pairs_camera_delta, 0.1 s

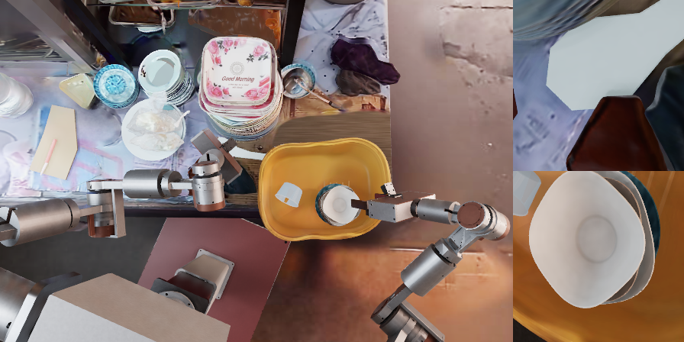R 305 82 1112, -52 -5 85, 85 -14 51, 84. L -99 -64 1199, 5 -19 98, 64 76 12, 70. Camera 1258, 0 -12 -99

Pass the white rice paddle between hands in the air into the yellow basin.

R: position x=+0 y=+0 z=+0 grip=-1 | L: position x=+0 y=-1 z=+3 grip=-20
